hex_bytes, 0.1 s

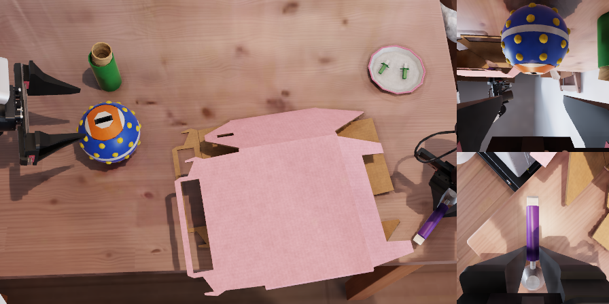R 352 850 255, -14 96 -22, -75 4 66, 16. L -235 745 378, 91 38 18, -21 3 98, 80. Camera 885, 0 92 39, 100 0 0

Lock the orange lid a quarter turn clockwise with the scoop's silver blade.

7F57FA822800800800FFF8008008008008008001B5
